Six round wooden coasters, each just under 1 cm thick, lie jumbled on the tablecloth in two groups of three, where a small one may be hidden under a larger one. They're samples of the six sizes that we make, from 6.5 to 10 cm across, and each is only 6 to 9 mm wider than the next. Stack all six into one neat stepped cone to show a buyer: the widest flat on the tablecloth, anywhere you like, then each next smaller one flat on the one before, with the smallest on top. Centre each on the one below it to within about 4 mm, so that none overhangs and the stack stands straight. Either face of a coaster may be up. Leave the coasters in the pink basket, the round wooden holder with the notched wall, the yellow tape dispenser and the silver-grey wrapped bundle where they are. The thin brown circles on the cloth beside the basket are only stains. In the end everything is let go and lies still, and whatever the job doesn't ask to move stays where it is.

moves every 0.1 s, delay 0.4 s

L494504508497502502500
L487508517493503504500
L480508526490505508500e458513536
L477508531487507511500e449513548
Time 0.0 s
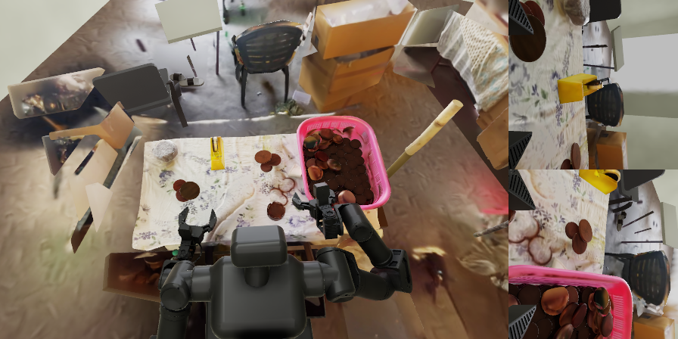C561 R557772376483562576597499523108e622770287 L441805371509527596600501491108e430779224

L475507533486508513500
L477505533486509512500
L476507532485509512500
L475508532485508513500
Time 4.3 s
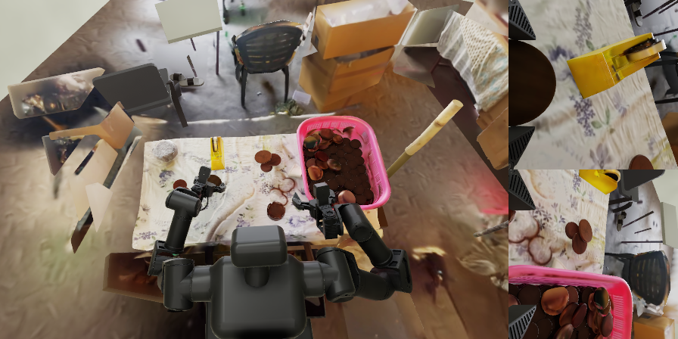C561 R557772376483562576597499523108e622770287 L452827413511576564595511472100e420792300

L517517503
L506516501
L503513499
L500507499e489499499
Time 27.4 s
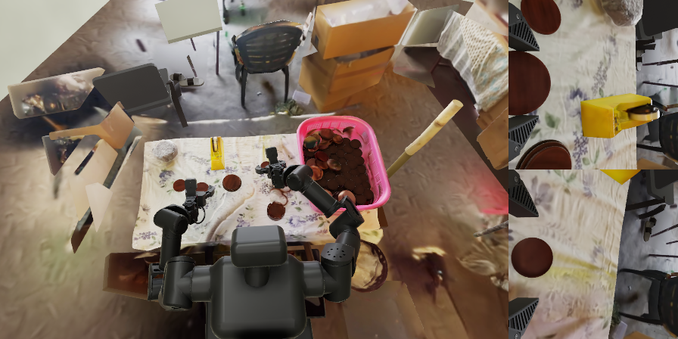C561 R518822434481574564596500528096e589769335 L439820401497571571600503501079e419796282

L536499503499505499490
L519499502
L507500501e494497504
Le491497503
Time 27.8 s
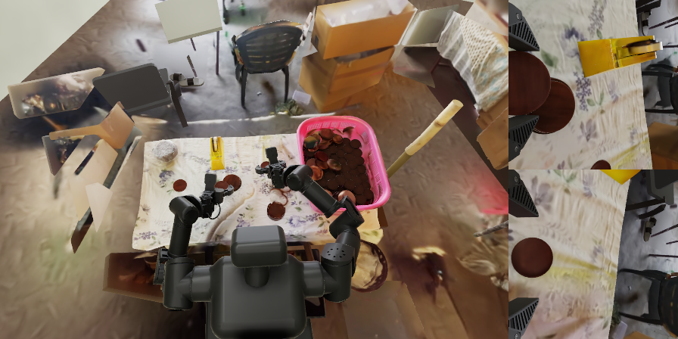C561 R518822434481574564596500528096e589769335 L463820402510574566599500485079e423795293

hold
hold
L500498501
L500498501
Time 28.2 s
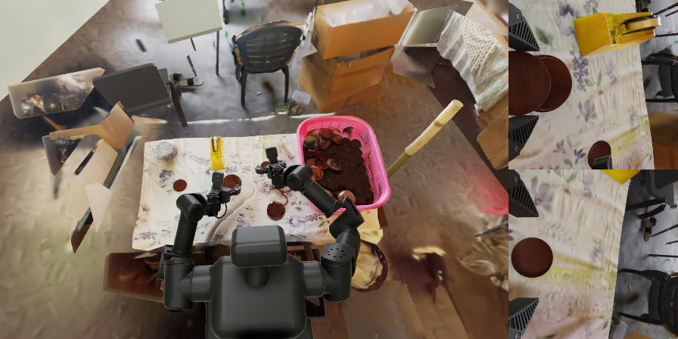C561 R518822434481574564596500528096e589769335 L470820403513575565598499482079e426795296

hold
hold
L503500513
L505501526
L507506532
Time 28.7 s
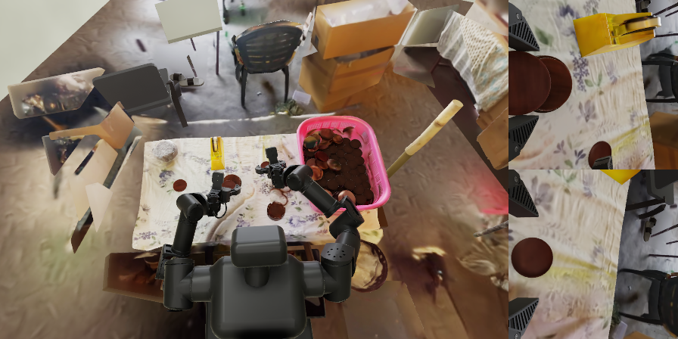C561 R518822434481574564596500528096e589769335 L470820403513575565598499482079e425795297

L507511531e489485525
L504515518e486488515
L500516508
L501514501
L501510500
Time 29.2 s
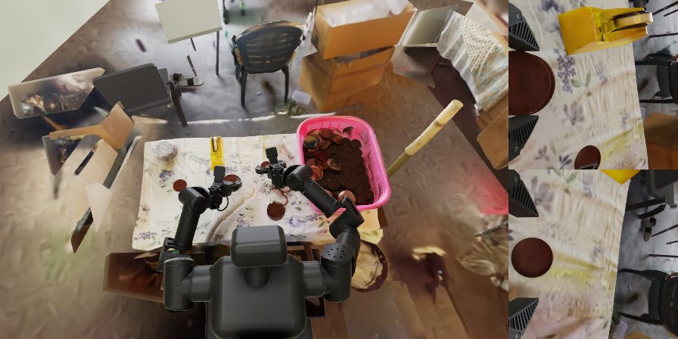C561 R518822434481574564596500528096e589769335 L472821413513574565598498482079e425792303

L500507500
L500504499
hold
hold
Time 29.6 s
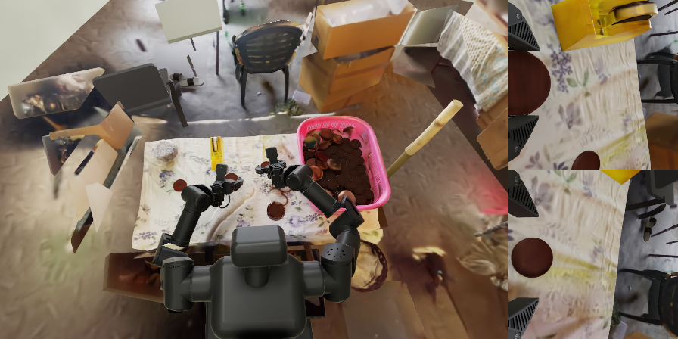C561 R518822434481574564596500528096e589769335 L473826417513575565598499482079e421790306

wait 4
L500500500499500500514
L500500500499500500510
L501499501500500500509
hold
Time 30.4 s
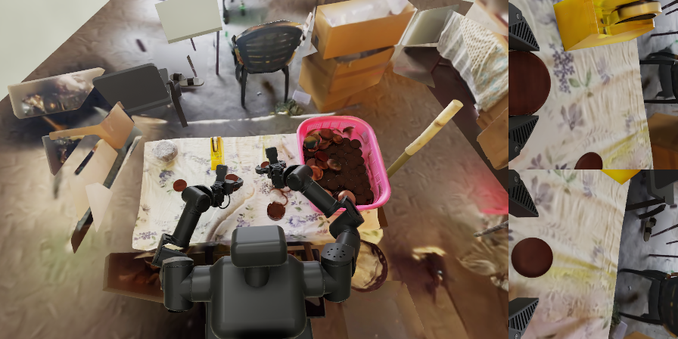C561 R518822434481574564596500528096e589769335 L473828416513575565598499482079e421790306

hold
hold
hold
L500492500
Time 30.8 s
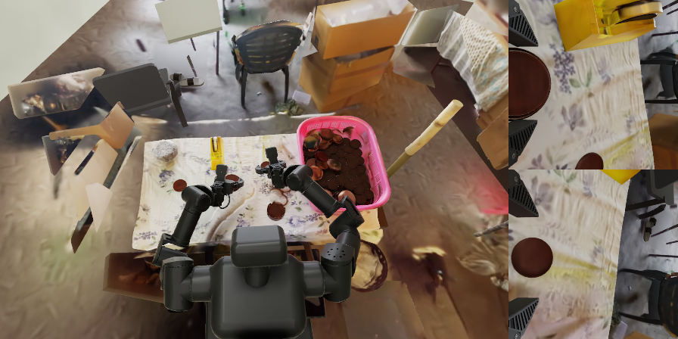C561 R518822434481574564596500528096e589769335 L472828416513575565598499482088e421790306

L499485500
L488481499500499499500
L477482497500497499500
L460488495501494501500
L452494492501493501500e473495483
L444500489500490501500e470495478
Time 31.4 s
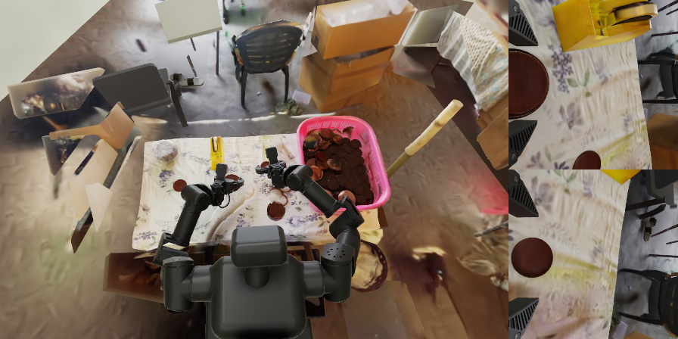C561 R518822434481574564596500528096e589769335 L472824416513575564598499482089e421790306

L440501489500488501500
L441503488500488500500
L439502489500488500500
L440503488500488500500
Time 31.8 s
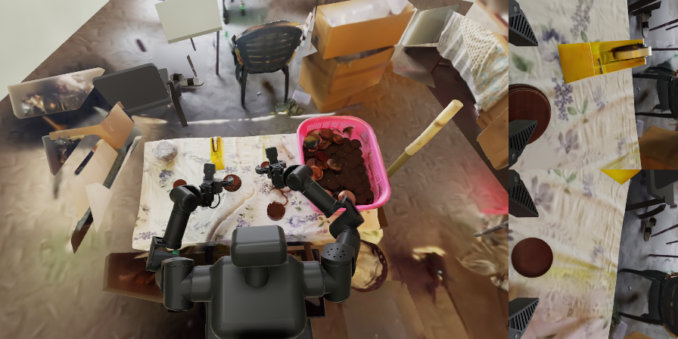C561 R518822434481574564596500528096e589769335 L456820414507575566600499490089e415789302

L440502489500488501500
L446503489500490501500
L450502490500491500500
L460503491499494500500
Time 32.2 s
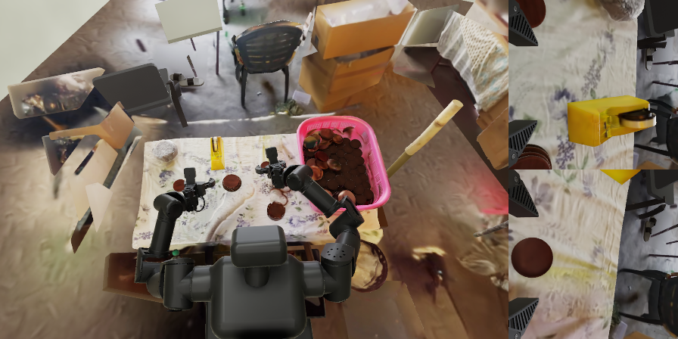C561 R518822434481574564596500528096e589769335 L432820410496575567600499507089e407787293

L469502494500496500500
L484502497
L493502498
hold
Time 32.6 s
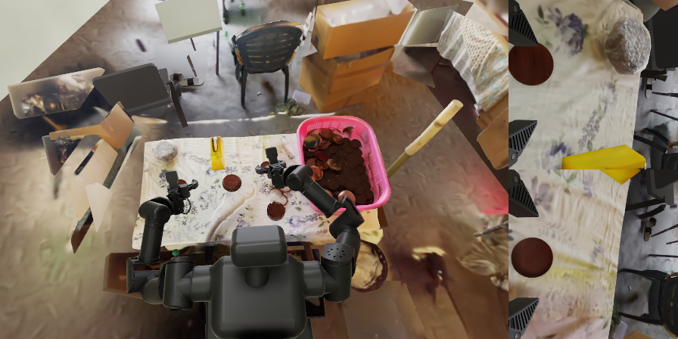C561 R518822434481574564596500528096e589769335 L411821406486574566598500521089e402786285

hold
hold
hold
hold
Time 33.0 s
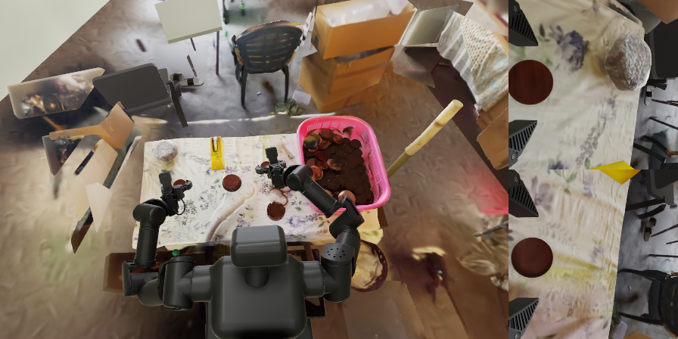C561 R518822434481574564596500528096e589769335 L406821405484574565597500523089e400784284

hold
L498510508
L495520517
L496524517
L497523514
L499519508
L501516503
L502508501
L502504500
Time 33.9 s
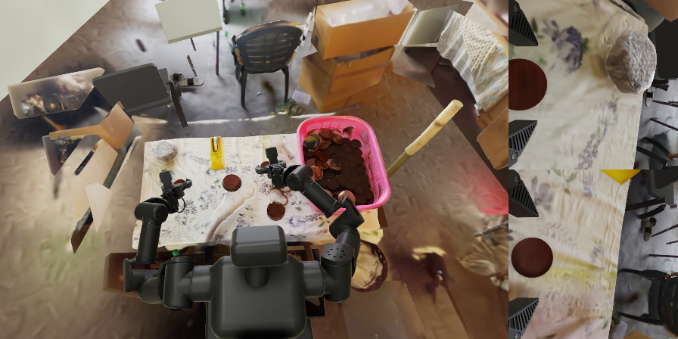C561 R518822434481574564596500528096e589769335 L403829411484574565597500523089e400784286

hold
hold
hold
hold
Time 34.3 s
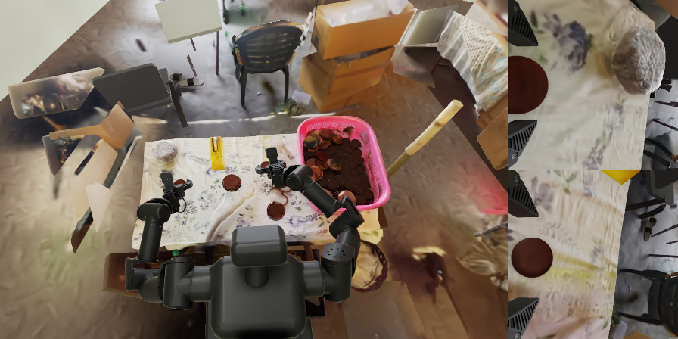C561 R518822434481574564596500528096e589769335 L403834412484574565597500523089e400784287

L501500500500500500460
L501499500500500500460
L501499500500500500460
L501500500500500500460
L501500500500500500460
L501500500500500500460
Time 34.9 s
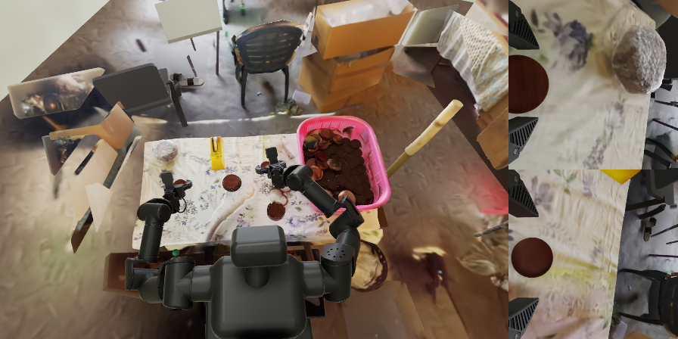C561 R518822434481574564596500528096e589769335 L403834412484574565597500523077e401785287

L500492500
L500485500
L504474501500501500490
L507468500500503500490
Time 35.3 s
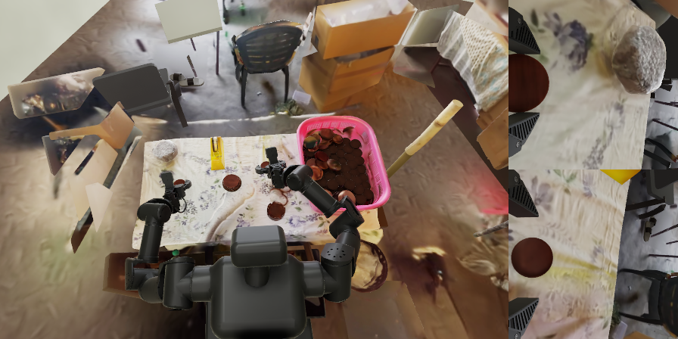C561 R518822434481574564596500528096e589769335 L403834412484574565597500523072e401785287

L525467499501506500490
L539471496501507501490
L556482494501510500490
L561489493501512500490
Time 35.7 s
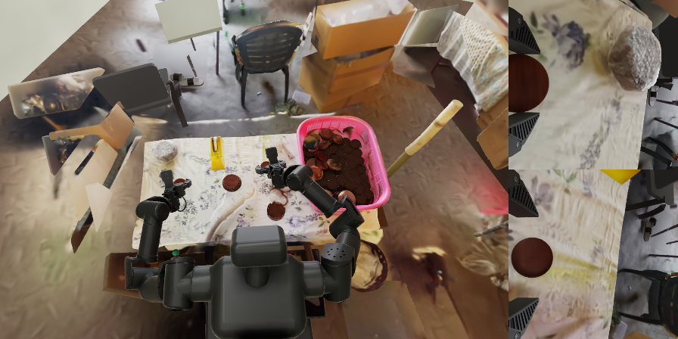C561 R518822434481574564596500528096e589769335 L405828412486575564598500522072e401784288

L564495492500513500490
L564495492501513500490
L564496491501512500490
L564497491500512500490
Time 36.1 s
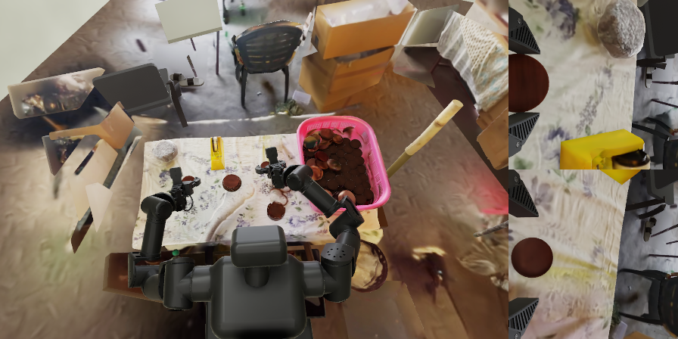C561 R518822434481574564596500528096e589769335 L422819409492575566599500511072e403785291

L561497492500511500490e511503513
L555496493500509500490e510501513
L543497494500507500490
L534497496501505499490
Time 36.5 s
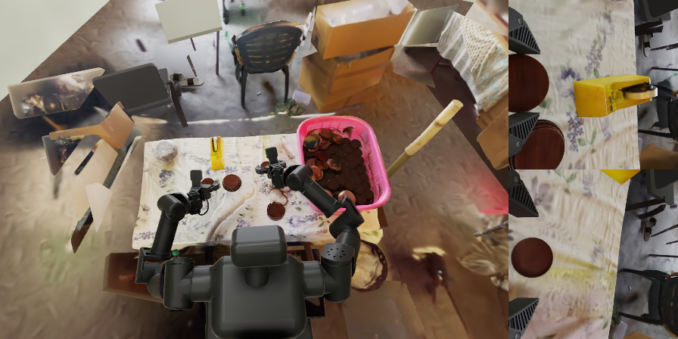C561 R518822434481574564596500528096e589769335 L447818406504574567600500494072e409788293

L516498497
L505499499
hold
hold
